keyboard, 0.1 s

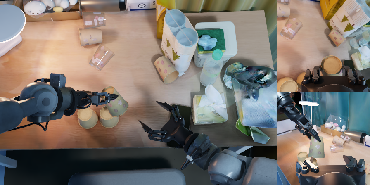R 32 1123 287, -68 39 62, 67 0 74, 84. L -96 1145 347, 58 76 31, 82 -53 -23, 57. Camera 1336, 0 95 30, 100 0 0

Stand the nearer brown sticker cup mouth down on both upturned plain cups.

R> d5 r2 k1 l1 L> a2 f1 s2 i1 e1 j1 x6
